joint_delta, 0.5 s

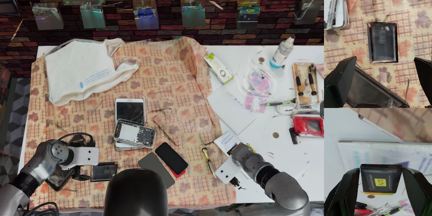R joints -68 -97 83 -19 -19 -1 54, 225 -295 64, 15 -21 -97, 79 61 -1, 47. L joints -82 97 -81 -19 -37 15 -61, 218 178 101, -3 -43 -90, -100 6 1, 71. Camera -5 -28 1027, 40 -2 -92, -4 -100 0

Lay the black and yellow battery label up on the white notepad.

R506495505501499500499456 L500500500500500500500501
